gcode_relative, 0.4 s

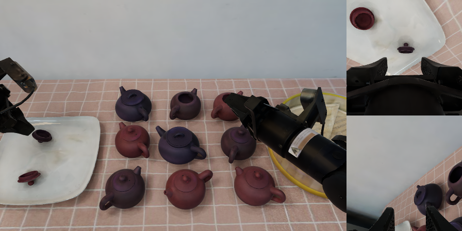R 388 -79 189, 83 54 -16, 16 -49 -85, 25. L 436 368 98, 23 -26 -94, 72 70 -2, 61. Camera 17 33 554, 69 1 -73, 0 -100 -1

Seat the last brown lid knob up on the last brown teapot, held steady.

T1 G91 G1 X2.1 Y0.6 Z5.1 A0.5 B-0.6 C0.1 S24.0
T2 G91 G1 X-0.2 Y0.3 Z-0.3 A0.0 B0.0 C0.0 S62.3
